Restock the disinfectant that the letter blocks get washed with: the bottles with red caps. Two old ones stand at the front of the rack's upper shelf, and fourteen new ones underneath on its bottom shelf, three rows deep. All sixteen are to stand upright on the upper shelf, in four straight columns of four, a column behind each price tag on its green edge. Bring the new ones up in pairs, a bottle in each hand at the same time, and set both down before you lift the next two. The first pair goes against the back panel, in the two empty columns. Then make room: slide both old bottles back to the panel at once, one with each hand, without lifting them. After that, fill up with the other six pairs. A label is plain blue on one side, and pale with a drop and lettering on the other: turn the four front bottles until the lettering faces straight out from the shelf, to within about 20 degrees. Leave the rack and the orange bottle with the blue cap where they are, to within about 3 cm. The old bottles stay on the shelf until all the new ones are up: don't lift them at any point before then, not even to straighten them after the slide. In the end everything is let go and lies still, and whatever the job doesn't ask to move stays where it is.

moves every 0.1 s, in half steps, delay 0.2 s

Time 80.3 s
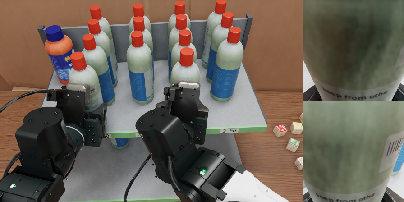C548 R513612352518521596598500482057 L459613352517525595598502482058

R512500509508504504490 L504488506514502495490
R508518496502502498490 L508512494504504498490
R502530494498500496490 L512526491498504498490
R504518494500502498523 L512510491500504498522
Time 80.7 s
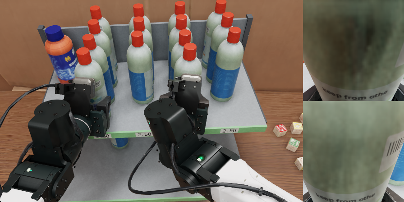C548 R513615355517521596598500482057 L459615355517524596598502482058

R504516494500502498523 L510508492500504498522
R506516494498502498519 L510508492500502498518
R508516494 L510508492
R508516494 L510508492
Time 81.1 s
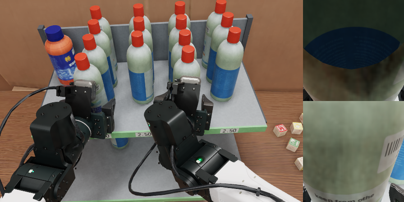C548 R513615355517520597598500483078 L459615355517523596598502482078

R508516494 L508510492
R508512496 L506506492
R506504496 L506500494
R506500498 L504492494
